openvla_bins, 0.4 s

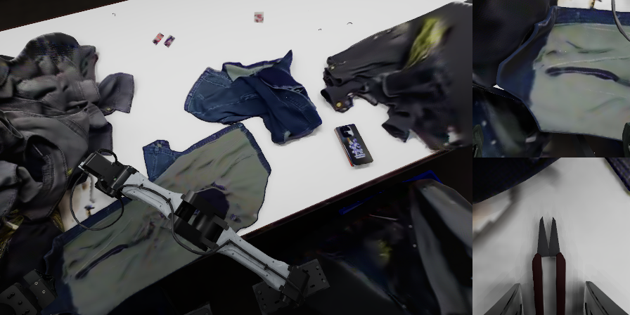R -430 72 865, -57 4 82, 49 -79 37, 41. L -421 281 504, -26 11 96, 76 -59 27, 98. Camera 826, 0 -43 -90

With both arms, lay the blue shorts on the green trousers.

129 116 99 133 121 132 109 128 128 128 128 128 128 255
